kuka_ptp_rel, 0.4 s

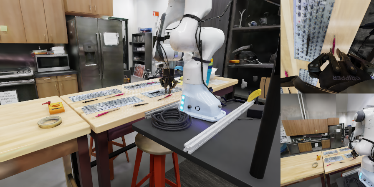R joints -28 5 0 -169 5 173 -130, 278 -157 37, 0 0 -100, -99 -13 0, 25. Camera -413 720 358, 71 -64 -29, -67 -74 -1

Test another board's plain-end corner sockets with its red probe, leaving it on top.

PTP_REL {A1 -0.12, A2 0.30, A3 0.13, A4 0.05, A5 0.13, A6 0.21, A7 -0.12}
GRIP(26.5)
